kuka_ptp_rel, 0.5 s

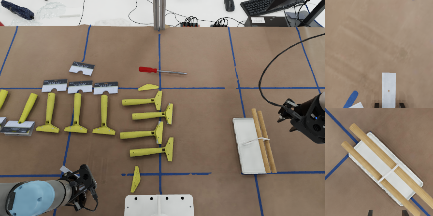R joints 48 -96 132 -91 121 -81, 350 -435 202, 0 0 -100, 72 69 0, 45. L joints -3 -87 -121 -108 -90 -29, 151 304 16, 0 0 -100, -86 -51 0, 29. Camera 188 6 779, 36 -2 -93, -2 -100 2

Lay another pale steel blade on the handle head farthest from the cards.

R: GRIP(43.9)
L: PTP_REL {A1 -0.01, A2 0.03, A3 -0.07, A4 0.05, A5 -0.01, A6 0.01}
L: GRIP(27.1)
